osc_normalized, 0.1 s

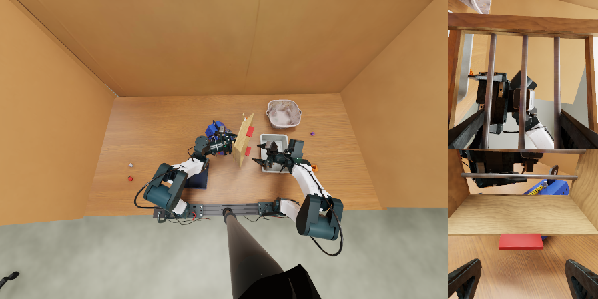R 274 -140 150, 36 87 -32, 91 -40 -7, 79. L 313 -46 219, 22 -97 4, 16 8 98, 59. Camera 19 35 896, 35 -1 -94, -2 -100 0

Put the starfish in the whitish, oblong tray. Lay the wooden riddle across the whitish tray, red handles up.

[0.003, 0.000, 0.006, 0.002, -0.004, 0.000, -0.72, 0.000, 0.000, 0.000, 0.000, 0.000, 0.000, 0.61]
